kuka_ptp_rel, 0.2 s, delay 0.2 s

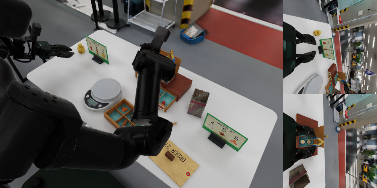R joints -40 -16 32 -90 -65 50 -53, 654 -104 160, 78 0 -63, 0 -100 0, 38. L joints 34 49 17 -114 44 17 -11, 445 383 106, 84 -27 -47, -31 -95 0, 29. Camera 5 -475 805, 50 41 -76, 64 -77 0

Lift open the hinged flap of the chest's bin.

R: PTP_REL {A1 -0.58, A2 -1.03, A3 1.56, A4 0.20, A5 -1.59, A6 -1.48, A7 -0.22}
R: GRIP(52.4)
L: GRIP(30.0)
